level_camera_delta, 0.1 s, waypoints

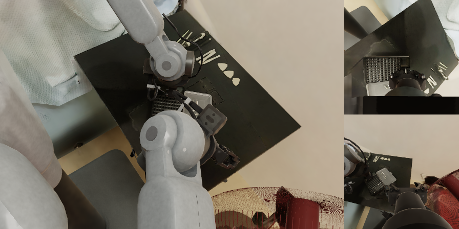R 124 675 320, 38 84 39, 71 1 -71, 89. L 14 826 586, 2 95 32, 10 -32 94, 11. Camera 850, 1 86 52, 100 -1 0

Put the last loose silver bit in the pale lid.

L501500500500499499489
